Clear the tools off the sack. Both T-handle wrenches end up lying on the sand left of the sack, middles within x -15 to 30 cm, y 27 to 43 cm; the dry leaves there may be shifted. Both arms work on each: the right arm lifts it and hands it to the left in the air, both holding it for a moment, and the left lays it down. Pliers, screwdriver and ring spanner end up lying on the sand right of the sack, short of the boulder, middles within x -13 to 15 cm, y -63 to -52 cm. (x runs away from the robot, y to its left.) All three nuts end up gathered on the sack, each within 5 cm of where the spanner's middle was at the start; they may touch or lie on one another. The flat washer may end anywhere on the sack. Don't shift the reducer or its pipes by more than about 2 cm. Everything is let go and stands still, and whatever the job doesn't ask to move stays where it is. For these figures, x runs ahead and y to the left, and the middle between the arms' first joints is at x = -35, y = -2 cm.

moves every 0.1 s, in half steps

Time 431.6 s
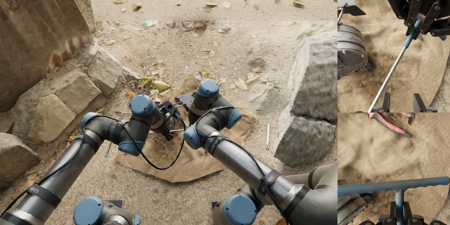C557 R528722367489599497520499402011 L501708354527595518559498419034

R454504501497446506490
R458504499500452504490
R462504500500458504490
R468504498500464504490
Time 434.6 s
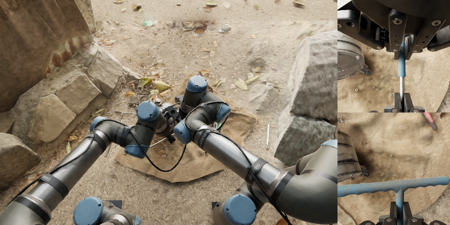C557 R517723366486599490559500419011 L503720357527595518559498419008

hold
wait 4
R500500500500500498514
R500500500500500498511
R500500500500500500511
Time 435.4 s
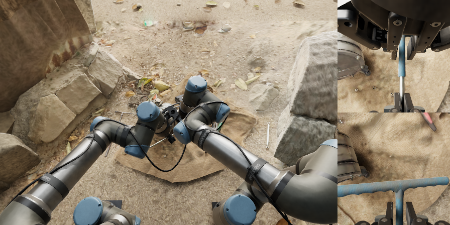C557 R517723366487599490559500419021 L503720357527595518559498419008

hold
hold
hold
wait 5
R507482505
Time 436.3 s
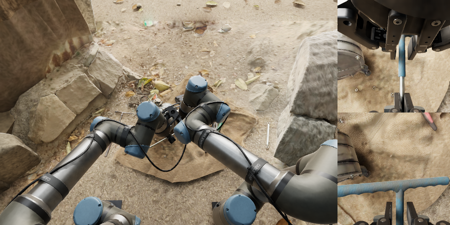C557 R518723366487599490559500419022 L503720357527595518559498419008

R513466510
R536446518500500500524
R554440520500500500524
R570434524500500500540
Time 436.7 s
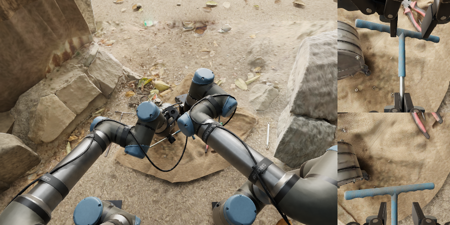C557 R525714369487599490559499419042 L503720357527595518559498419008

R572432524502500500536
R546456517502500500525
R519480508500500500512
hold
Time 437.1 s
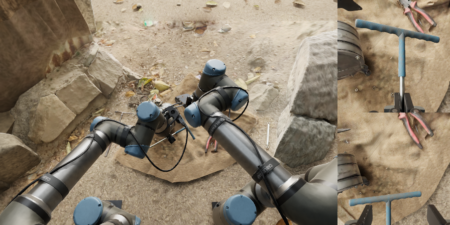C557 R532707372487599490559499419072 L503720357527595518559498419008

hold
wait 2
L495502506
L480510516500496500492
L456522533500490498492
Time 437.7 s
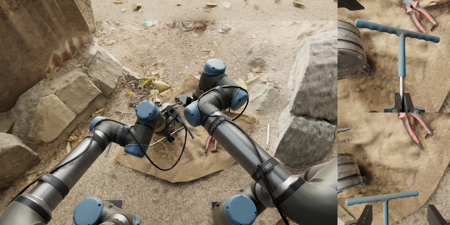C557 R532707372487599490559499419072 L501721359526595518560498420008

L430534548498484496492
L407544560496480496492
L384554563496476496492
L364562563497474494492
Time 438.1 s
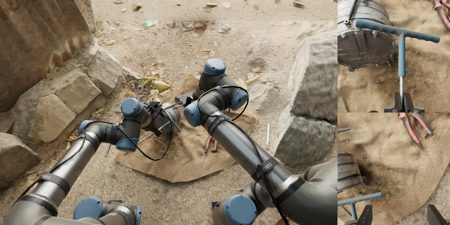C557 R532707372487599490559499419072 L483729369527594520570495429008

L347566557497470494492
L336566548499468492492
L327568535499464492492
L323568520501464490492
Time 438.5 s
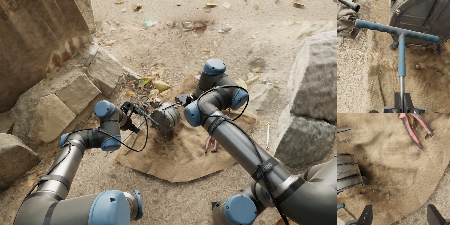C557 R532707372487599490559499419072 L453741378527593525583491445008

L324566506503464490492
L330562491505464491492
L339558480505464491492
L351554469507464493492
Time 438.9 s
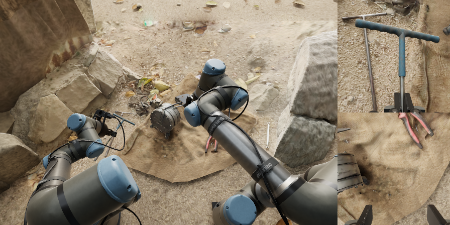C557 R532707372487599490559499419072 L422753376525591533593487465008

L366548461507466493492
L382542456509468495492
L398536456507472495492
L418530458506476497492
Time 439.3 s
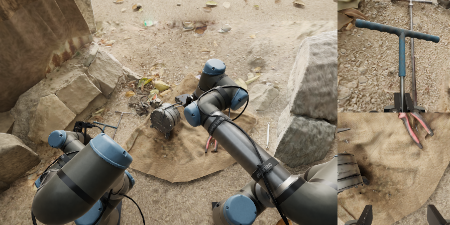C557 R532707372487599490559499419072 L400760368521588542597485483008

L436524464506480497492
L455518473506484499492
L474510483504490498492
L491504493
